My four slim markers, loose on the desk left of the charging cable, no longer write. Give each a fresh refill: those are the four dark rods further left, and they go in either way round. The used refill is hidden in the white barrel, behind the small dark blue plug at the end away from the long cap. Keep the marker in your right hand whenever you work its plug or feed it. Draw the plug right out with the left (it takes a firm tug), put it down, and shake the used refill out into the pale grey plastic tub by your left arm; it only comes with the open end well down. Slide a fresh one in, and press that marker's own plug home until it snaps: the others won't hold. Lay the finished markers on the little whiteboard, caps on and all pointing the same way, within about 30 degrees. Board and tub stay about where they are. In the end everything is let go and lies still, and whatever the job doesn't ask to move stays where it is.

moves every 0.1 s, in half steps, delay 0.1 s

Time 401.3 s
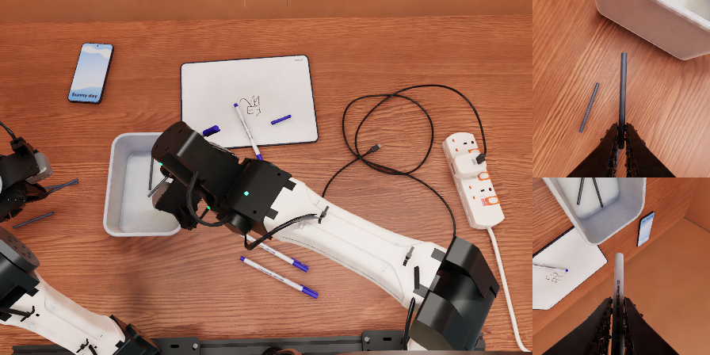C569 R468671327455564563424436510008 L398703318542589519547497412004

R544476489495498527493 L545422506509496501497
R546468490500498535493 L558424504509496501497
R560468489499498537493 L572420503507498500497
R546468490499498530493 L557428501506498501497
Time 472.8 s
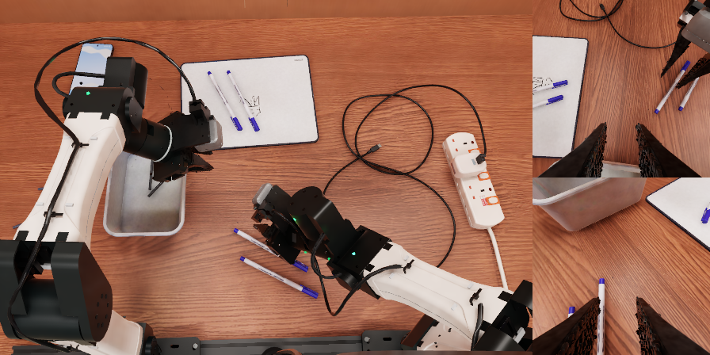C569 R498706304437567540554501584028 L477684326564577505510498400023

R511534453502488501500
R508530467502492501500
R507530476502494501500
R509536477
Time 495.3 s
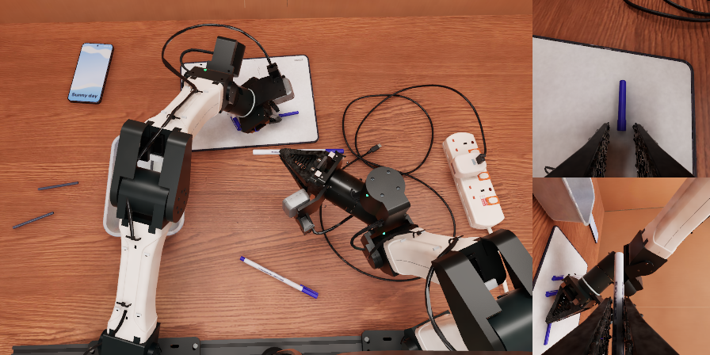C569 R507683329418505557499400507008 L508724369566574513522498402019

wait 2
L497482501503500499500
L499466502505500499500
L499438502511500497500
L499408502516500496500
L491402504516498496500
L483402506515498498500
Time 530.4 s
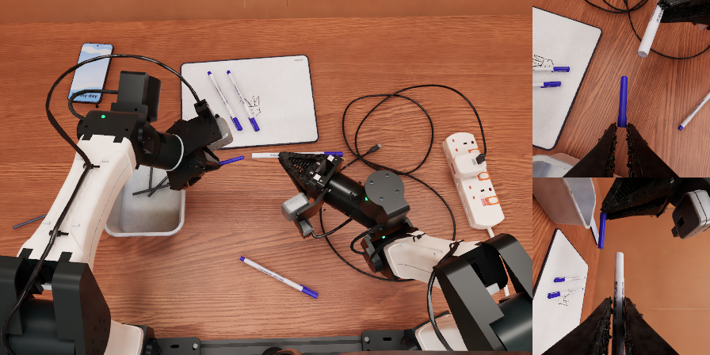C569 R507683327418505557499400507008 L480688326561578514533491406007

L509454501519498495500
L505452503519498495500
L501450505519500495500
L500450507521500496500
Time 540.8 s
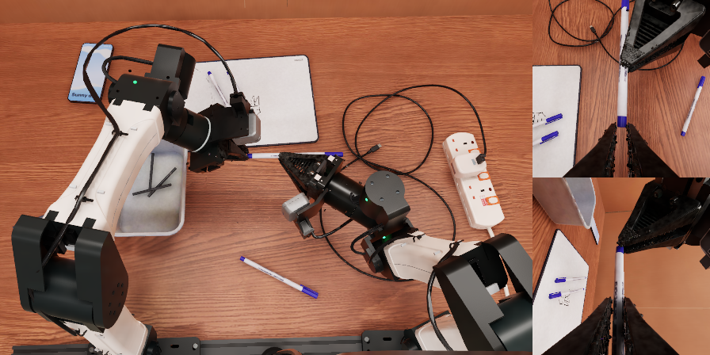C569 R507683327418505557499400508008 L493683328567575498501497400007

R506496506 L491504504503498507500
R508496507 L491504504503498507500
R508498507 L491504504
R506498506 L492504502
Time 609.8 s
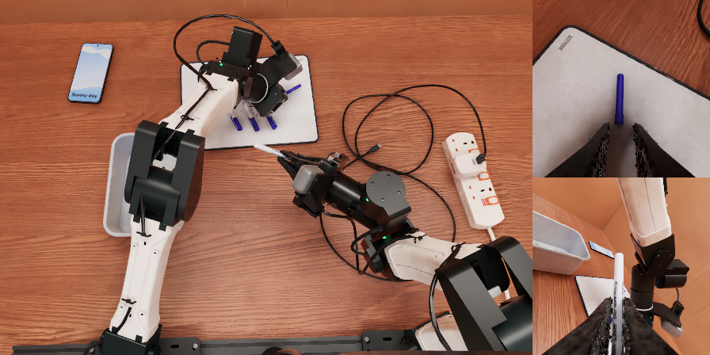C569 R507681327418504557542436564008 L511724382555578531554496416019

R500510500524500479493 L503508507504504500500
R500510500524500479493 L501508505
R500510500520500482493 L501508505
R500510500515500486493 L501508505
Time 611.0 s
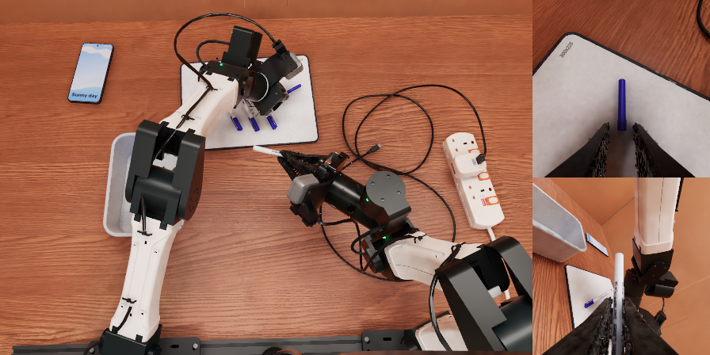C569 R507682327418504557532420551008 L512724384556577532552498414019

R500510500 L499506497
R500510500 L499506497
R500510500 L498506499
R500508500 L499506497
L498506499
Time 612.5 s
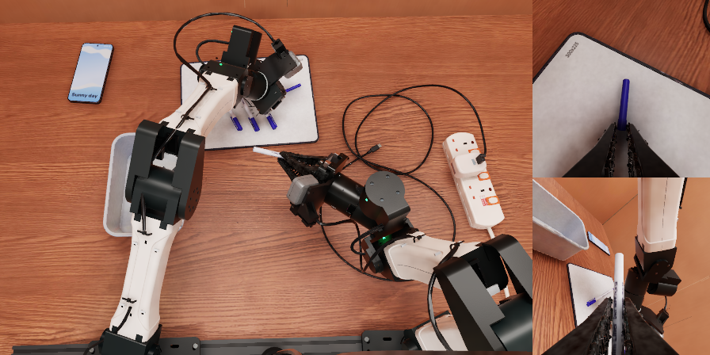C569 R507683327418505557531420552008 L511724385555577533553500415007

L499506495496500500495
L499504495497500501495
R500500500504500498500 L502490497501500498505
R500500500508500495500 L501478498504500498500
R500500500513500489500 L500450500507500497500
R500500500520500486500 L501420503512500495500
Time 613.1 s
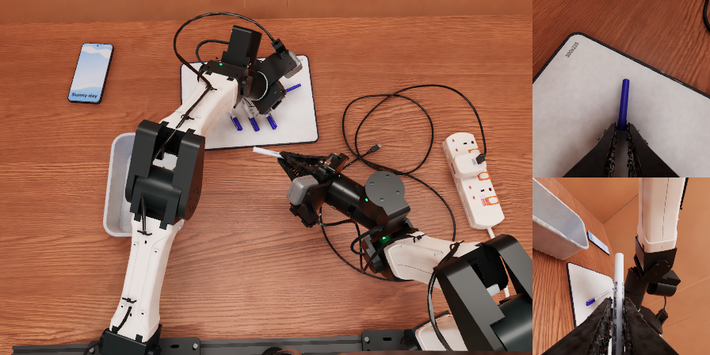C569 R507683327418505557530419551008 L511724385555577533553500415007

R498498499522498487500 L501404505516500493500
R498494499524498487500 L502376508521500492500
R498494499526498483500 L502346513528500489500
R498494499522498487500 L504348516529500490500
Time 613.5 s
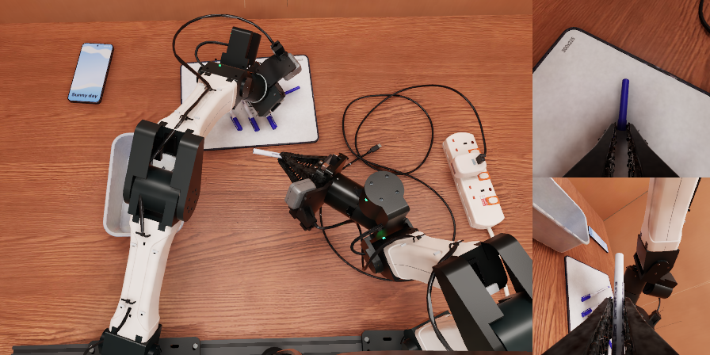C569 R507684327418506557524413543008 L510723383554577532553499415007

R498494499514498492500 L507358520528500489500
R498492499517498491500 L507350520530502488500
R498492499522498487500 L494348499527504490500
R498492499520498491500 L495354497527504490500
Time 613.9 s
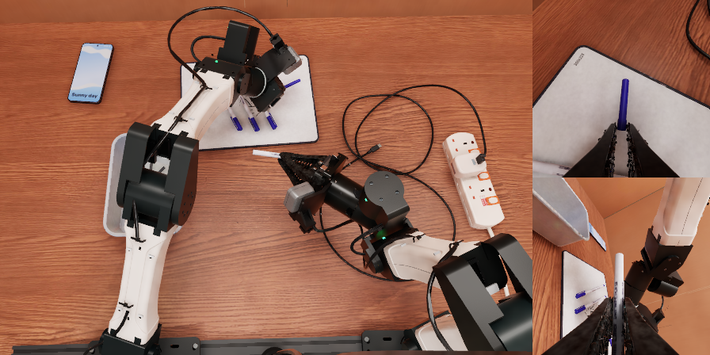C569 R507684327418506557519409536008 L510716382555576535553501415007

R498492499522498487500 L485342486527506490500
R498494499524498487500 L477344477524508491500
R498492499526498483500 L465356461520512491500
R499492497528498484500 L461360451520514491500
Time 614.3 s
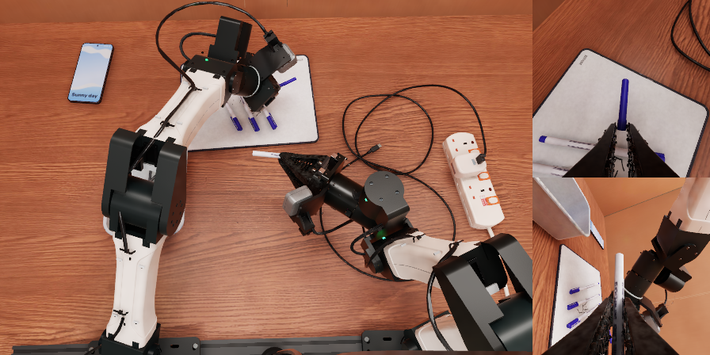C569 R507684327418506557512405528008 L506707378555576535552502415007

R498492499528498484500 L462368443518516490500
R498490499521498489500 L479382462521514489500
R498490499520498491500 L481388461521514489500
R498490499517498491500 L475394448518516490500
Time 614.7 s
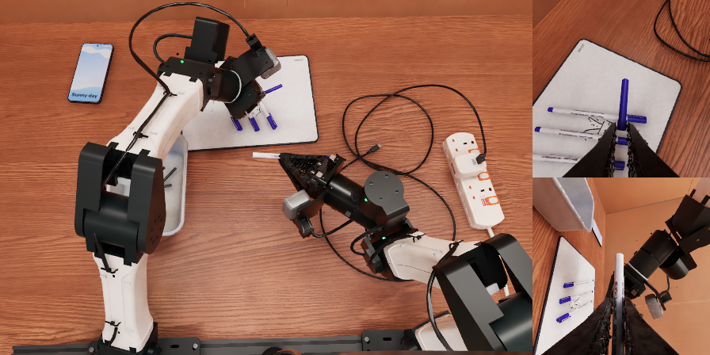C569 R507684327418506557505402518008 L499700369556576532549500413007

R498490499520498491500 L467392434517516491500
R498490499515498495500 L478392459522514490500
R498490499512498495500 L481394458522514490500
R498490499509498496500 L477404445520514491500
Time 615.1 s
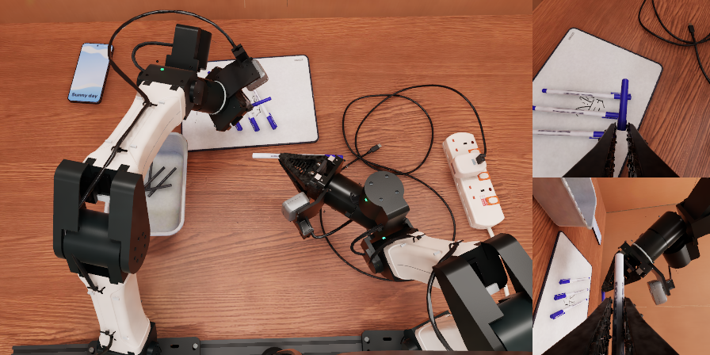C569 R507684327418506557501401512008 L493697360557577528546498411007

R498492499509498496500 L468410428516516493500
R498490499508498498500 L480408455520514491500
R498490499507500500500 L484410456522514490500
R498490499 L480420444520514491500
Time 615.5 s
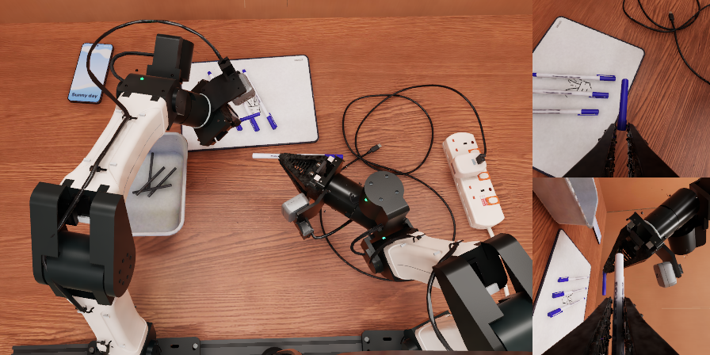C569 R507684327418507557499400509008 L488693350558578523543495410007

R498490499 L472422425517514491500
R498492499 L483420455521512492500
R498492499 L486422457522514490500
R498494499 L486432452520514491500
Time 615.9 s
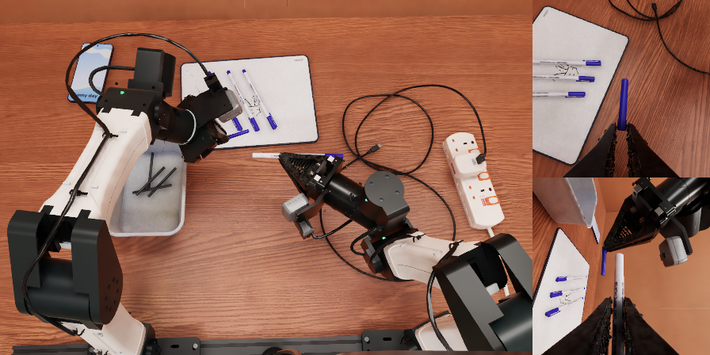C569 R507684327418506557499400508008 L483691340559579519540493409007

R498496499 L482436448518514492500
R500496500 L489432461521512492500
L499434467522512490500
L506440471522510490500
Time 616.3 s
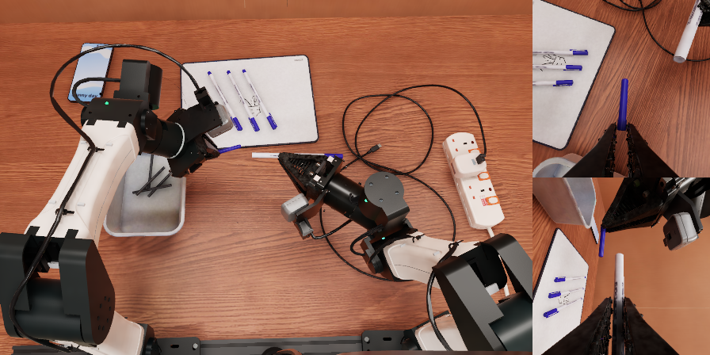C569 R507683327418505557499400507008 L479690332559579516537491407007

L511442474521508492500
L512442477520506491500
L512442479518506492500
L511446486518506492500
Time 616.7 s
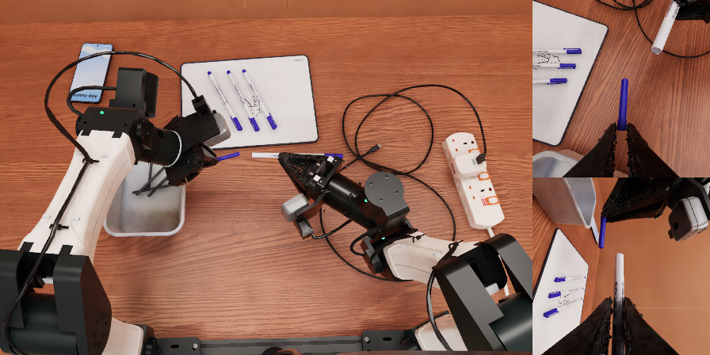C569 R507683327418505557499400507008 L479689328559579515535491407007

L515448490520506491500
L521448492520506491500
L524448491520506491500
L525446494521504492500
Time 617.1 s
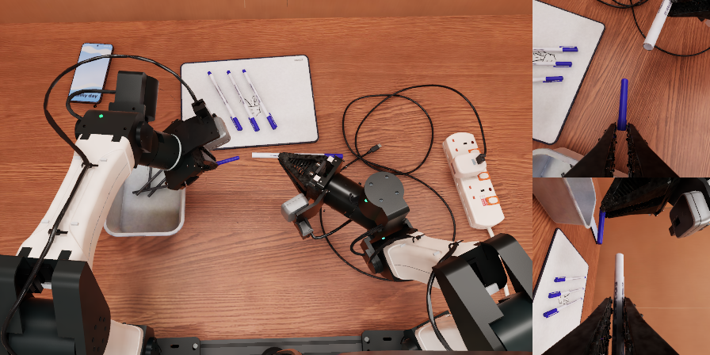C569 R507683327418505557499400507008 L479689326559579514535491407007

L520446498521504492500
L514446499520502491500
L513448501518502492500
L513448501518502492500
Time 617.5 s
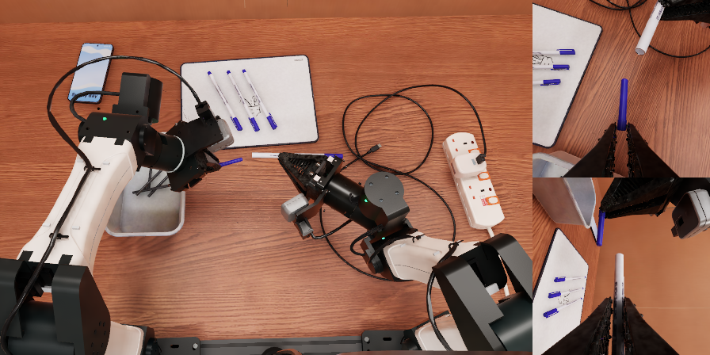C569 R507683327418505557499400507008 L480689326560579514534491406007

L513448501518502492500
L511452502517502491500
L507466500511502493500
L505482499505502496500
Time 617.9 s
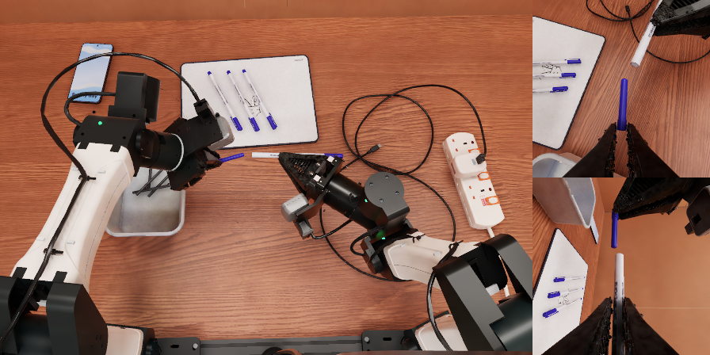C569 R507683327418505557499400507008 L481684326561577519534496406007

L503492502
L502496501
L501496503
L501496503
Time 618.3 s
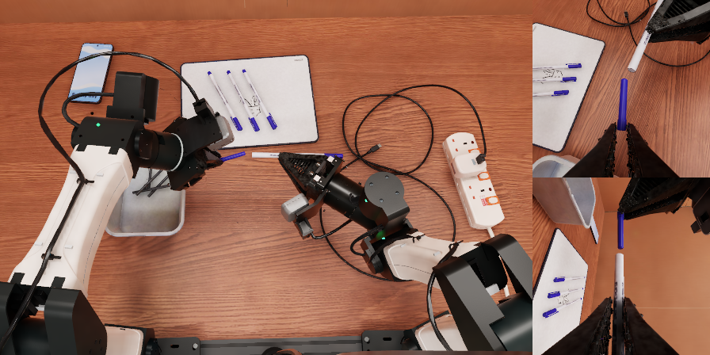C569 R507683327418505557499400507008 L482682326563575520533497406007

L501496503
L501496503
L499496502
L499496502
L501496503
L499496502
L499496502
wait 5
L502502501
L503502502502498501500
L505502503501496498500
L505504503
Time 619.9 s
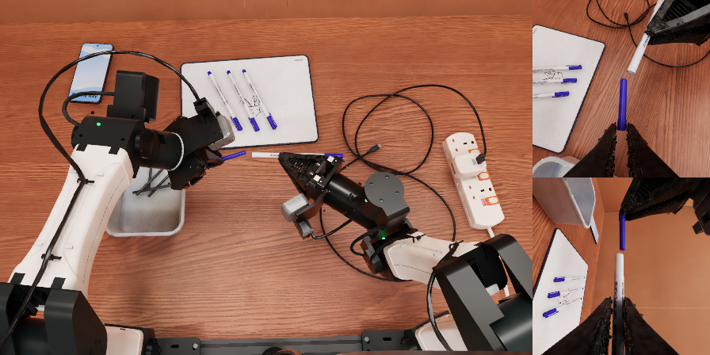C569 R507683327418505557499400507008 L482682326563575520533498406007

L503506499
L500510496
L500510496
L499512497
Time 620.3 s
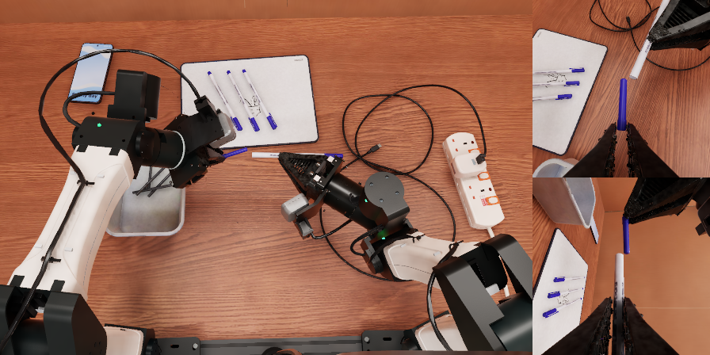C569 R507683327418505557499400507008 L483681327563574522534499406007

L499512497
L499512495
L500512493
L499510495
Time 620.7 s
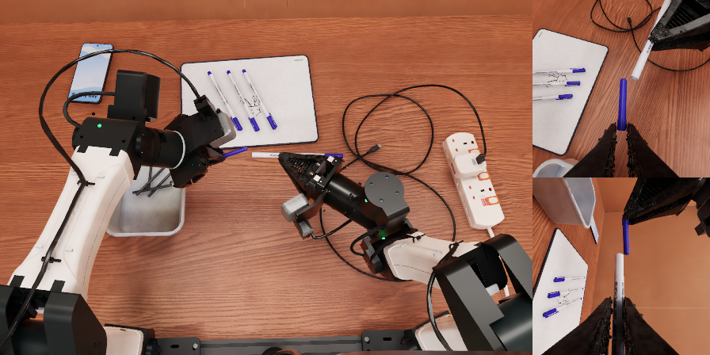C569 R507683327418505557499400507008 L483681327563574522535498406007

L499506497
hold
hold
hold
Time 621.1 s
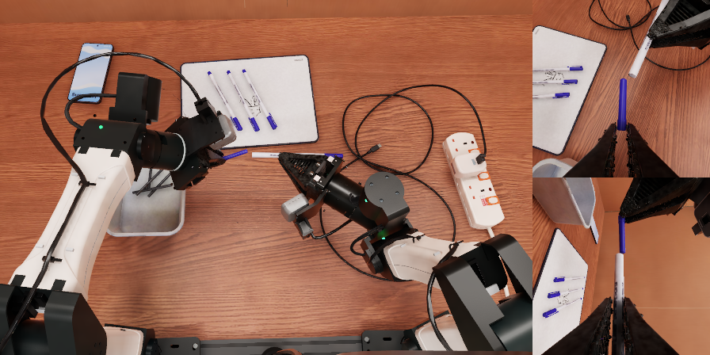C569 R507683327418505557499400507008 L483682326563575521535497406007

hold
L503500499
L507500497501502503500
L508500495
L508500495500502500500
L507500497500502500500
L507502497
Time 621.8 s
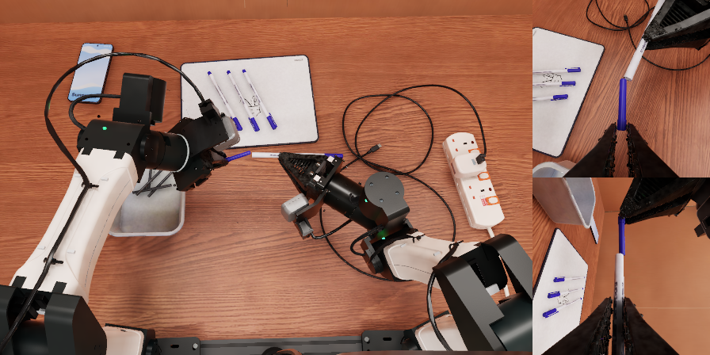C569 R507683327418505557499400507008 L484682325563575521533498406007

L507500497500504500500
L507500497
L508500495
L509500496
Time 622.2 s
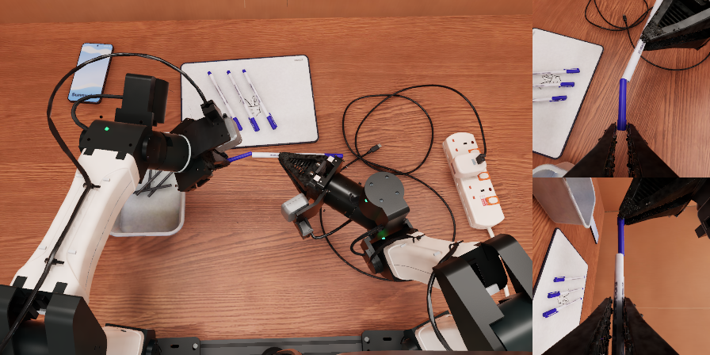C569 R507683327418505557499400507008 L485682325563575520533498406007

L510500494
L508498495498504499500
L505498496
L505498496
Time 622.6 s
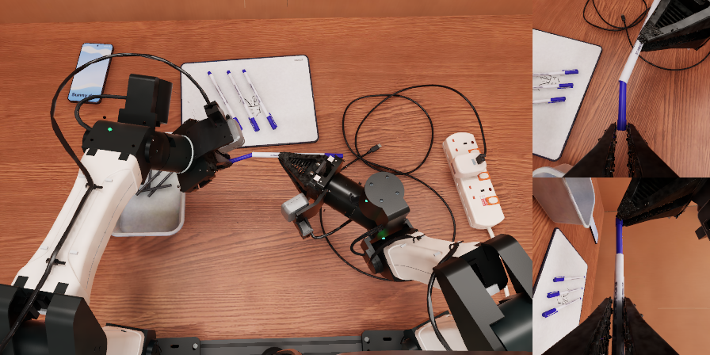C569 R507683327418505557499400507008 L486683325563575520532498405007

L505498496
L505498496
L505498496
L504498498
L505496499
L504496500
L506496501
L505496503
L505496503
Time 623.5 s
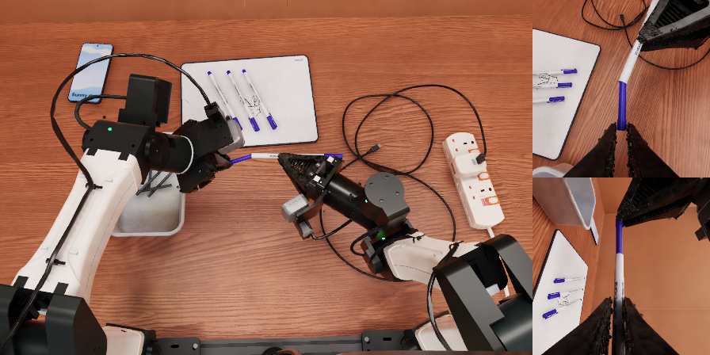C569 R507683327418505557499400507008 L485683325563576519532498405007

L505496503
L504498500
L504498500
L504498500
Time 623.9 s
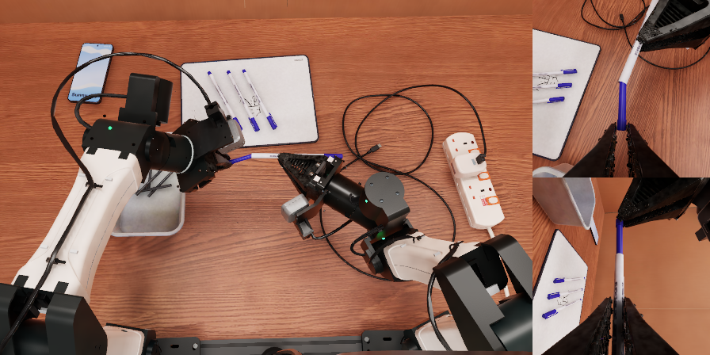C569 R507683327418505557499400507008 L486682325563576519531498405007

L504498500
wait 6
L502500504501512498500
L502500508501524498500
L500500512501534498500
L499500513504540498500
L501500514507544497500
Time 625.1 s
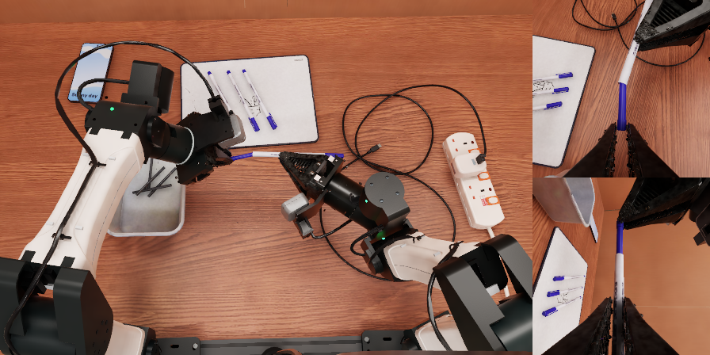C569 R507683327419505558499400507008 L486682326564576510521495402007

L501500514509544496500
L503500514510540494500
R498500496 L502500513510536494500
R498500496 L508500507508524495500
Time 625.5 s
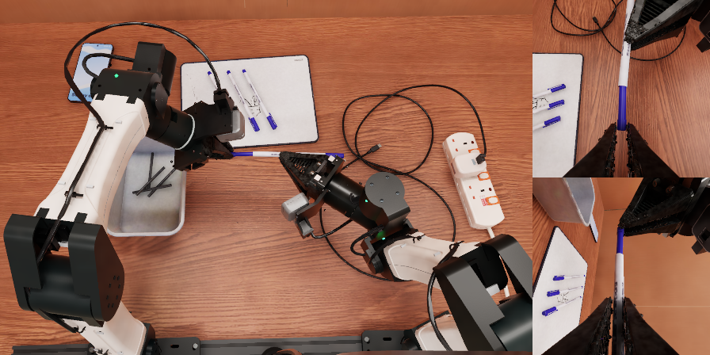C569 R507683327419505558499400507008 L487682328566575496501495400007

L512500503508512495500
L516500500507502500500
L521498496
L524500491
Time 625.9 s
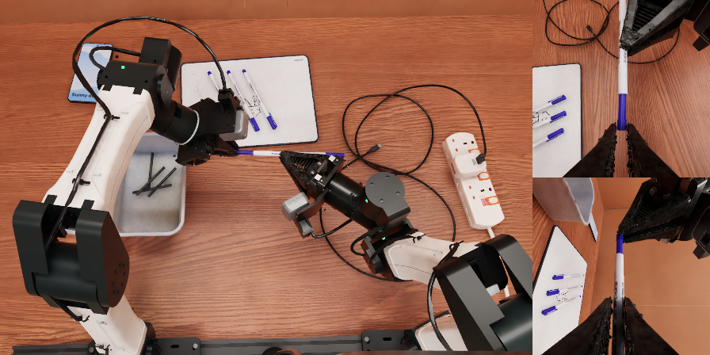C569 R507683328419505559499400507008 L489683330567574494493498400007

R494500494 L522498487
R493500491498494499500 L525496485497496498500
R492500490498492499500 L526494483
R483500481500488500500 L529488478495498492500
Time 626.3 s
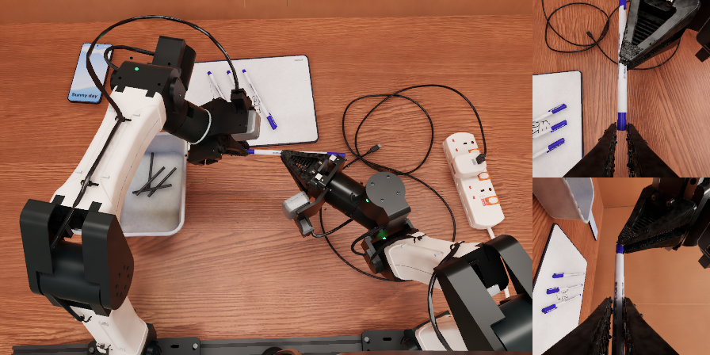C569 R508683328420505559499400507008 L493683330567574494493499400007

R472498472500480500500 L536480470494504487500
R466498463502476501500 L541474466494506483500
R460496458502472501500 L549468464494508478500
R458496457502472501500 L548466466495508476500
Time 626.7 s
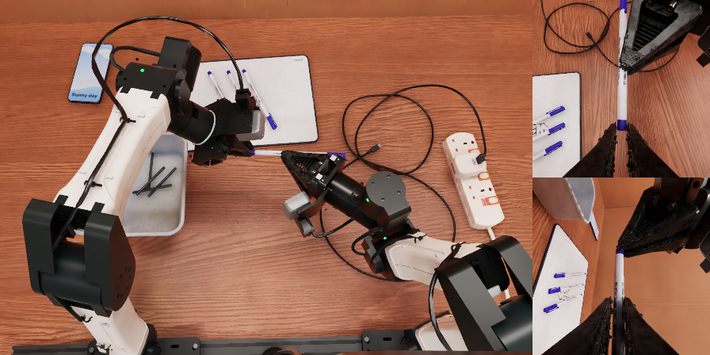C569 R508683328420505559499400508008 L495683329567574494493498400007

R456496453502468501500 L554464464495510474500
R456496453502468501500 L552464463495510474500
R456496453502470501500 L552464463496510475500
R468498464502476501500 L537472469497508482500
R476498474500482500500 L524480475497504486500
R476498474500482500500 L524480475498504487500
R481498482500488500500 L514486480498502492500
R487498487500490500500 L506490482499500497500
R491498492502494501500 L501494487500498500500
R494498494 L497496489
R492500493 L493496489501496503500
R492498493 L487498490501494505500
R495500497500496500500 L484500493500492507500
R498500499500498500500 L478502494502492508500
R499498502 L474506496503490511500
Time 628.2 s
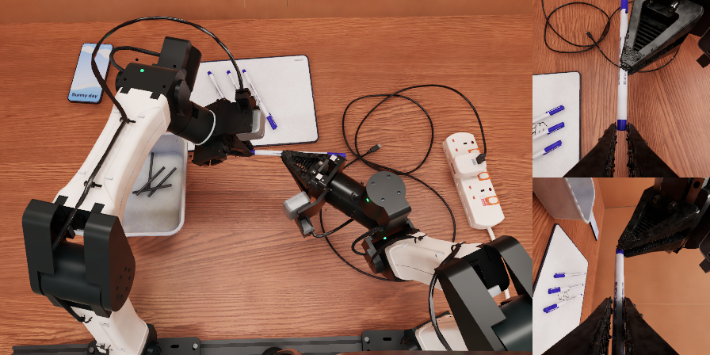C569 R508683328420505559499400508008 L495683329567574494494497400007

L474506496503492511500
L474506496503492511500
L474506496503492511500
L474506496503492511500
L474504496503492511500
L476504497503492511500
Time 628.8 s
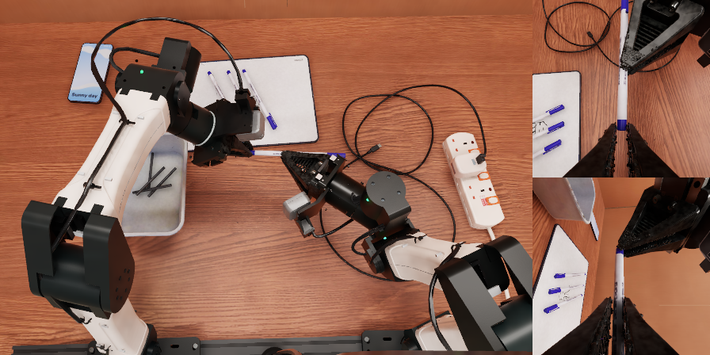C569 R508683328419506559499400508008 L495683329567574495495497400006

L477504500503494511500
R501500503 L480506502502496508500
R502502504 L485508502500496507500
R504502505 L487510502500498507500
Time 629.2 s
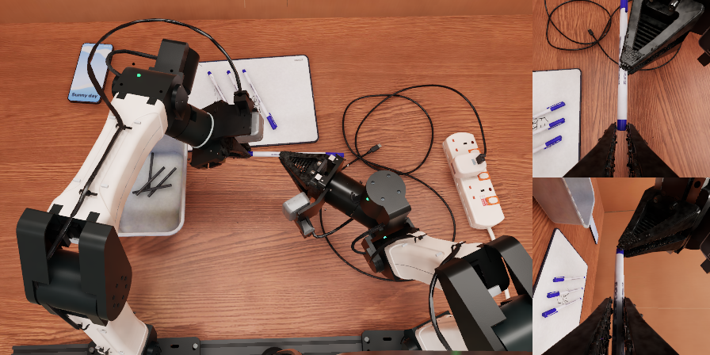C569 R507682327418505557499400508008 L494682328566575496496498400006

R504502505 L489510503500498507500
R504502505 L489510503500498507500
R504502505 L491508504
R502502504 L491506504
R504500505 L491506504
R504500505 L492506502
R504500505 L493506503
R504500505 L493506503
R500500500 L501502498500502500500
R496500495500500500500 L509496496499502495500
R498500496 L509498496499502495518
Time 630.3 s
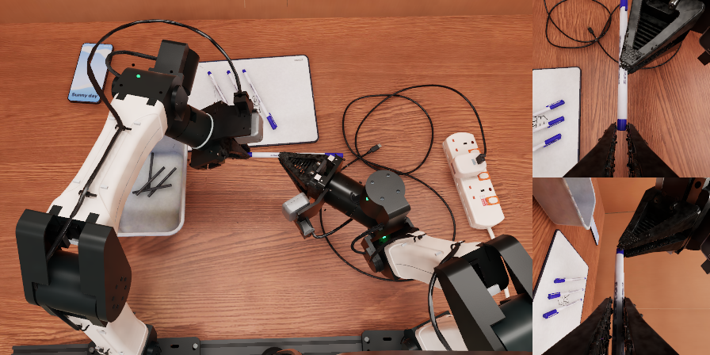C569 R507683327418505556499400508008 L494682328565576496497498400006

L509496496499502495518
R498500496 L512494495500504493510
R495500492 L520488493497504489500
R493500491 L523486493498504487500
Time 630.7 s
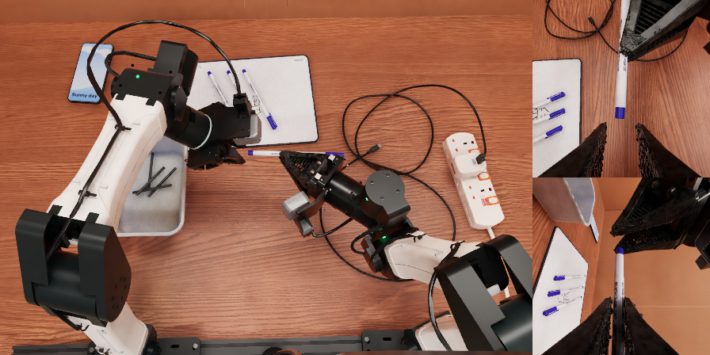C569 R507683328419505558499400508008 L491684329562579498498499400023

R495500492 L523484493498504485500
R497500493 L511482493498504485500
R497500493 L498482492498502487500
R497502498499500502500 L466482494499496490500
